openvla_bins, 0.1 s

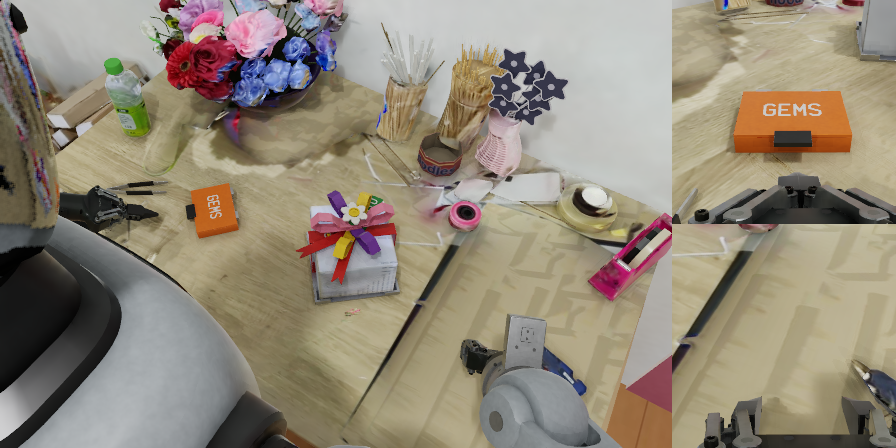R 243 189 805, 17 -1 99, 98 12 -17, 57. L -357 -20 1014, 85 8 52, 28 77 -57, 0. Camera 848, 0 -59 -81

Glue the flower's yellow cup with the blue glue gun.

134 137 123 125 134 141 133 128 128 128 128 128 128 0
